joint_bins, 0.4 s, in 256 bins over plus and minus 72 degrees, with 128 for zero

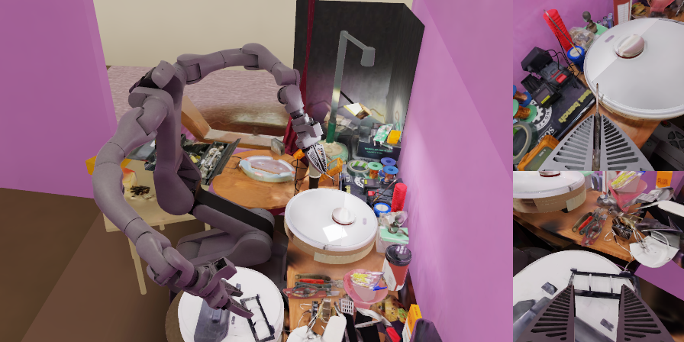R joints -148 -75 54 -65 43 -10 65, 374 -639 242, 55 31 -77, 48 -88 0, 77. L joints -11 37 93 -99 -103 59 23, 620 -2 331, 45 -29 -84, -75 -63 -19, 8. Camera 505 -1552 1370, -8 82 -56, 99 10 0

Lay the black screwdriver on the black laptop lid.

128 128 128 128 128 128 128 166 130 108 142 177 179 109 64 0
